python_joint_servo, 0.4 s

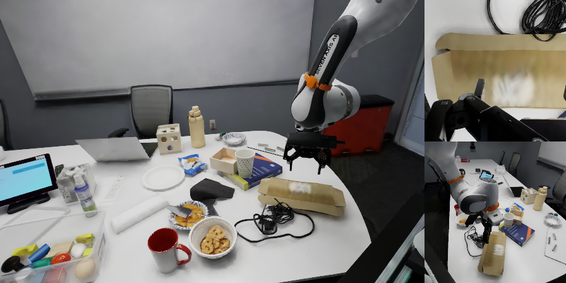R joints 33 8 -34 -157 15 162 41, 390 -26 167, 0 0 -100, 83 56 0, 88. Camera 12 591 615, 77 -49 -42, -56 -82 -8
arm.servo_j([0.576, 0.134, -0.587, -2.732, 0.256, 2.834, 0.719])
arm.gripper.move(0.088)

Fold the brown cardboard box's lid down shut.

arm.servo_j([0.576, 0.144, -0.585, -2.724, 0.257, 2.835, 0.719])
arm.gripper.move(0.087)
